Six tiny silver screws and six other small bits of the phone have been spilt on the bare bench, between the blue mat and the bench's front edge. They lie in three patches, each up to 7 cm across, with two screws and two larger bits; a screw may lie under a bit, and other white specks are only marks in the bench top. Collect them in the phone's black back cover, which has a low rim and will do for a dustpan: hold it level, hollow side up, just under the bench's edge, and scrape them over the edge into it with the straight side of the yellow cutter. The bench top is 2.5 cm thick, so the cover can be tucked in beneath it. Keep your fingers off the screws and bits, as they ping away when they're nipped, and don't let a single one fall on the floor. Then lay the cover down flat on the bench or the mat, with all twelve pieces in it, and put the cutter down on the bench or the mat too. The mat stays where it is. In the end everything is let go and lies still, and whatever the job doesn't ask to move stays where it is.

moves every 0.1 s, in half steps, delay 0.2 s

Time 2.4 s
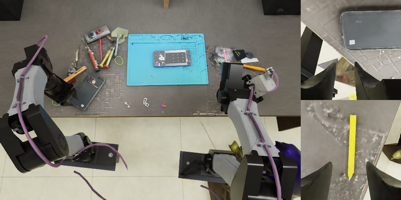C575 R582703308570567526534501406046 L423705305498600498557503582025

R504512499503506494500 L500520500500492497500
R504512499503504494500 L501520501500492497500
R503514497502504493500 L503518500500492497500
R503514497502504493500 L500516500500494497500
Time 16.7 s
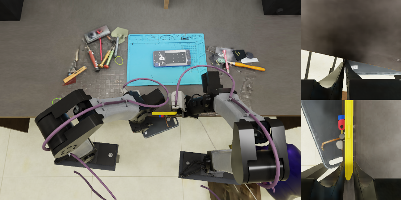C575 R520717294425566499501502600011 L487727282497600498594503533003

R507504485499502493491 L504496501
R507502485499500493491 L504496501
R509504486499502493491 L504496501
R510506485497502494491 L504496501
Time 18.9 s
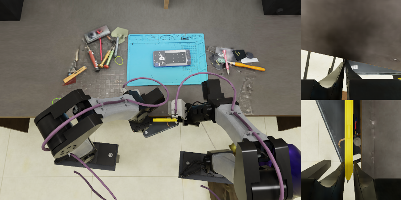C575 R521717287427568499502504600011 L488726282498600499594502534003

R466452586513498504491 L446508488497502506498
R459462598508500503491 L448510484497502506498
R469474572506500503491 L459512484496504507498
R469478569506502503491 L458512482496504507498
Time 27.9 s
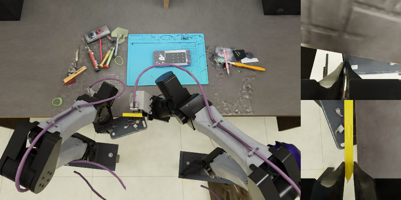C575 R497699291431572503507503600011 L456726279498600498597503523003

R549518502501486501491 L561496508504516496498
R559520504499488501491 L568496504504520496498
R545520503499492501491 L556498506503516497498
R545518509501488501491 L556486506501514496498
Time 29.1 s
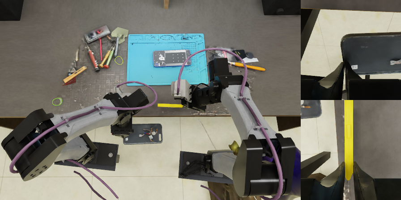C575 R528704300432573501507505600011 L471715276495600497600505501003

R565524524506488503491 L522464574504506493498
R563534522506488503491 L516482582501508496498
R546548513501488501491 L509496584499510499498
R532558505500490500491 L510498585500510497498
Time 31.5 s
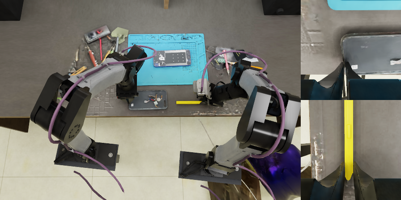C575 R544718306430571499502503600011 L475715309499600500600501500003

L499504496
L500504497
L499502499
L499502499
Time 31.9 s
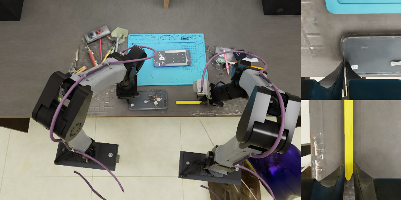C575 R544718306430571499502503600011 L475716309499600499600501500003

R501500501501500499531 L499500499500502500520
R501500501501500499531 L499500499500502500520
R500498503500500500523 L499500499500500500515
R500500503
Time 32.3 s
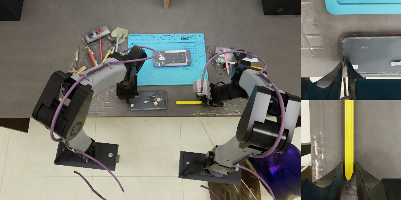C575 R545718306431572498501504600039 L475716309498600499600502499021

R501500504
R500500506
R499500504
R504468504508500500500 L503468500508500500500
R510438502514502500500 L506438500516500499500
R514400506523500500500 L524396505524498499500
R522372517530500499500 L548368512533500496500
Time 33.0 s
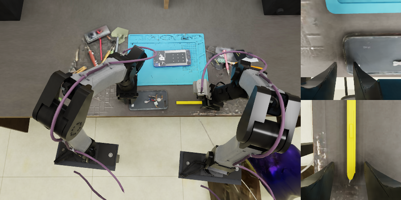C575 R545714304430572497501505600040 L474713307497600499600503499022

R517404523527500499500 L551396523531498495500
R508446523523500500500 L536434529526496492500
R500476511511500503500 L515464519516496496500
R497480508508502503500 L511472514511498497500
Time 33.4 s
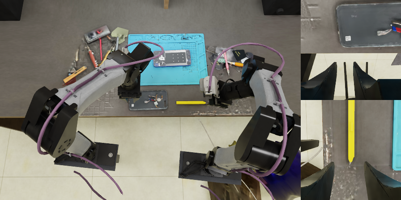C575 R548702305432573504501495600040 L479701308498600508600503498022

R496480507507502504500 L513472513510500496500
R497480506507502504500 L513472513510500496500
R497482508507502504500 L513474513509500494500
R497484508507502502500 L510480510507500496500
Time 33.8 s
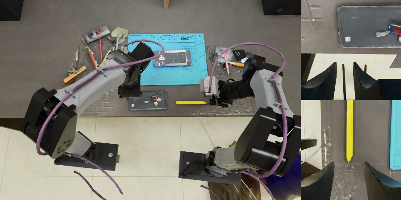C575 R548702305431573504500495600040 L479700308497599510600503499022

R497490506 L504490504
R497494503
hold
hold
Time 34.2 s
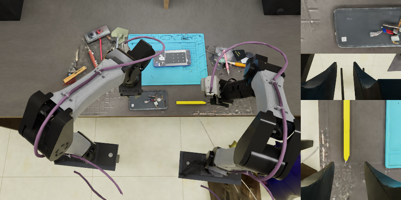C575 R547700306431572507501491600040 L480698310499599513600501500022

hold
hold
hold
hold
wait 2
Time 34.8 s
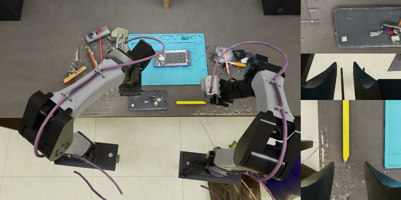C575 R547700306431572507501492600040 L480698310499599513600501500022

hold
hold
hold
hold
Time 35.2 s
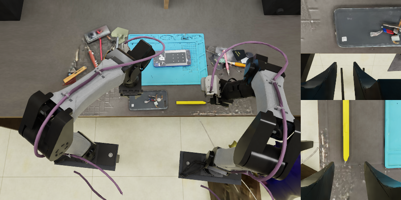C575 R547700306431572507502492600040 L480698310499599513600501500022

hold
hold
hold
hold
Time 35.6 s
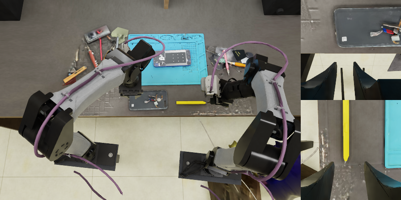C575 R547700306431572507502492600040 L480698310499599513600501500022

done
